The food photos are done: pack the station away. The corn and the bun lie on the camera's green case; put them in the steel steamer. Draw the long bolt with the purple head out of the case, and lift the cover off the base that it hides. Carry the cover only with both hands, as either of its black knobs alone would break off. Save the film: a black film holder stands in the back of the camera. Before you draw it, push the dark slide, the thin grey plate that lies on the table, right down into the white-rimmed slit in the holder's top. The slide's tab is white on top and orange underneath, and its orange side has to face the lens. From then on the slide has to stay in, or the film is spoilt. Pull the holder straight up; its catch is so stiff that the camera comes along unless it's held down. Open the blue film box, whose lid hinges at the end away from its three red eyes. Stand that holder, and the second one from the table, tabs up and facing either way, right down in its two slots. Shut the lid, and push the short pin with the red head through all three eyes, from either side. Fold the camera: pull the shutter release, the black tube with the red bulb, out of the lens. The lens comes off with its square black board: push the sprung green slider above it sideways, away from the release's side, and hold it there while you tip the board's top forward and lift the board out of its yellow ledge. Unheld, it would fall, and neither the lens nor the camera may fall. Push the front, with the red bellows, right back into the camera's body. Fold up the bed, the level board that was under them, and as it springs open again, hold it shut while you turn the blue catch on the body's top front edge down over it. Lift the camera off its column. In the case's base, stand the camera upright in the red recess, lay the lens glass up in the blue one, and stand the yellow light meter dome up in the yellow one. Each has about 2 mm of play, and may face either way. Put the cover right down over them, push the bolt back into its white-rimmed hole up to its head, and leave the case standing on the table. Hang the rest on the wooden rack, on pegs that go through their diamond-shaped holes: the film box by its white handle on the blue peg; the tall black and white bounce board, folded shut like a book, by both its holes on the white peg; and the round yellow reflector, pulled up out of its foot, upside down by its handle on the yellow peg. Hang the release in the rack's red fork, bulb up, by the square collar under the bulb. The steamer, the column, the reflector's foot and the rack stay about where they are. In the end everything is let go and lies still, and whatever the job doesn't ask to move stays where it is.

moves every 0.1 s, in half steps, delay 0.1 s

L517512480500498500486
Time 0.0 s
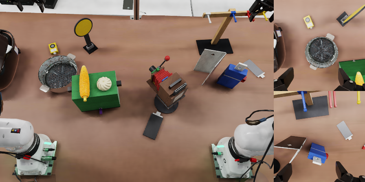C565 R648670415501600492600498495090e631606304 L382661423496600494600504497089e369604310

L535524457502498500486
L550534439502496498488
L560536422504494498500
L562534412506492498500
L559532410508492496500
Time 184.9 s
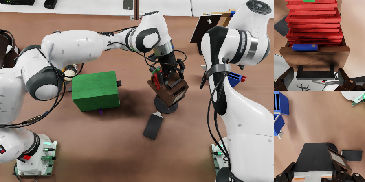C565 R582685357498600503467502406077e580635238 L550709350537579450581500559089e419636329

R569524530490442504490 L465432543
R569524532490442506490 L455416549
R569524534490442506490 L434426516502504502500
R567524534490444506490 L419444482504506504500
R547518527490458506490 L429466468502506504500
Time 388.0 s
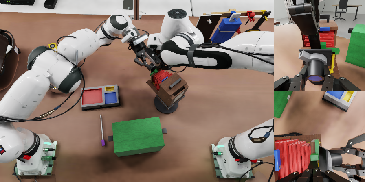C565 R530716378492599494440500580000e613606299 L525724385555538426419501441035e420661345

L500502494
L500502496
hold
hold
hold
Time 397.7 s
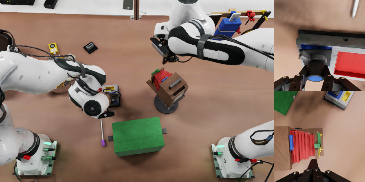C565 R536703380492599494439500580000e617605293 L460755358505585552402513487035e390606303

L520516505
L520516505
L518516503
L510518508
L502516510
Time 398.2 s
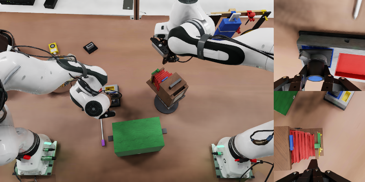C565 R536703380492599494439500580000e617605293 L461756358505585552402513487035e392607304

L492510512
L486504516
L481502519
L477504519
L480504513
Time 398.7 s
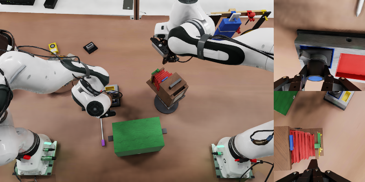C565 R536703380492599494439500580000e617605293 L461757360504584553402513487035e394608305

L484504504
L486510502502500508490
L486516502508500516490
L490522498515500524490
L494526496517500526490
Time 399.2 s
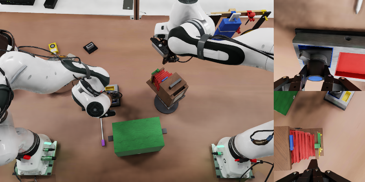C565 R537703380492599494439500580000e617605293 L461758361502583556401511488035e395608305

L496528496513498524490
L498526494507496518490
L500524492500494510490
L500524492494494506490
L500524492492494504490
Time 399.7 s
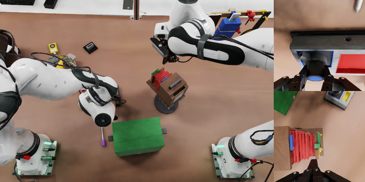C565 R537703380492599494439500580000e617605293 L462759360496577564400502491035e400610304

L500524490492494504490
L500522490492494504490
L500518490492494504490
L500518490492494504490
L500518490492496504490
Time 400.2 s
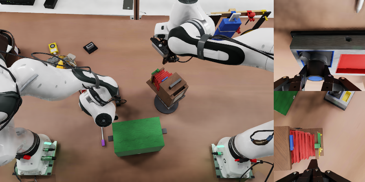C565 R537703380492599494439500580000e617605293 L462759360495577564401502490035e400610304

L500518490492496504490
L500518490492496504490
L500518490492496504490
L500518490492496504490
L498518490492496504490
L498518490492496504490
R520480499 L498512494496498502490
R542458501 L498504498498500502490
R556446500 L500500500500500500490
R570436496
R576432494
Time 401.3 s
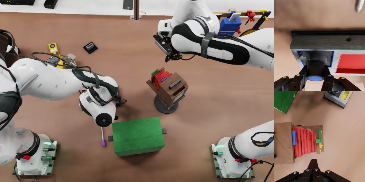C565 R541698381492600495440499580000e618604290 L462759360495577564401502490035e400611304

R572438492
R572438492 L498500500500500500521
R572438492 L500500500500500500521
R568442492 L498500500500500500521
R546460493 L498500500500500500515
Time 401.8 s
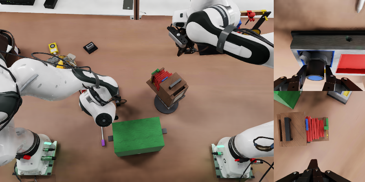C565 R554686381492600496440499580000e622603282 L462759360495577564401503490047e400611304

R526478495 L496502498
R510494496 L496474492
R504500496494498500500 L496446488
R504502496494498500500 L494418496
R504502496494498500500 L488392506
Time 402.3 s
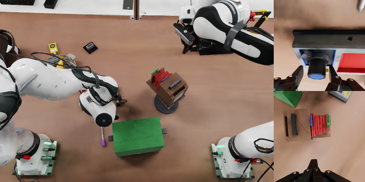C565 R558682380492600496440498580000e624603279 L463757361496576565401503490056e399610303

L480402507
L471408521
L459418533494498504500
R496498504 L453426541492498506500
R496498504 L455426549488496502500
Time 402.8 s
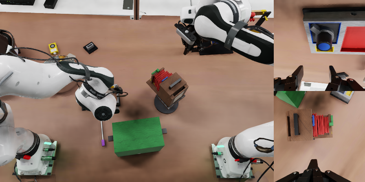C565 R559682380492599494440500580000e624603279 L465742366497575567401505491056e389606300

R494498504 L461424551486496498500
R496498504 L469428543484498496500
R496498504 L483434534472496489460
R496498504 L495440526461494481460
R498500504 L503448520455492475460
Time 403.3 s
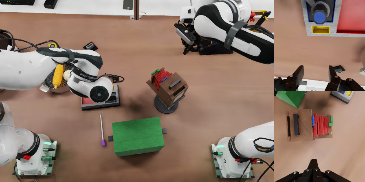C565 R558682380492599494440500580000e624603279 L460731376496579561401505486047e380603299

L509454518455492473461
L512460512455492471476
L516466506455492471487
L520468503455490471500
L526468503455490471500
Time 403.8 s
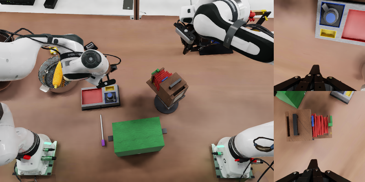C565 R558682380492599493440500580000e623603280 L462726380505593535404514475000e376603300

L534468503457490471500
L538472505457488473500
L544478509455488477500
L552484513453488479500
L563488520453486481500
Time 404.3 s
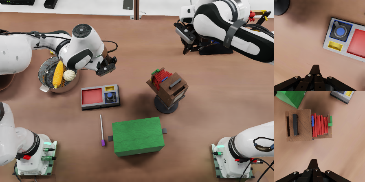C565 R558682380492599493440500580000e623603280 L466721381518598509411520460000e377603302

L571492524455486481500
L579492528455484481500
L583492530455484479500
L585492534455484479500
L587490538455484477500
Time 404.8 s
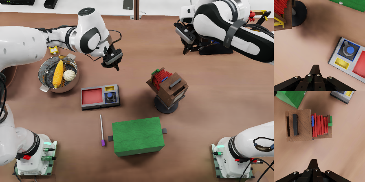C565 R558682380492599493440500580000e623603280 L477721382527595483419513443000e389608309

L593490541455484475500e570556578
L599490541457484471500e562562584
L605490539457484469500
L605488537457484467500
L607486535457484465500
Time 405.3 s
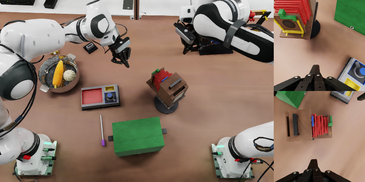C565 R558682380492599493440500580000e623603280 L491721386540583462428503431000e401617321

L609486535457484463500
L605490533459486459500
L599494533459488457500
L589504528463490453500
L579514526467494449500
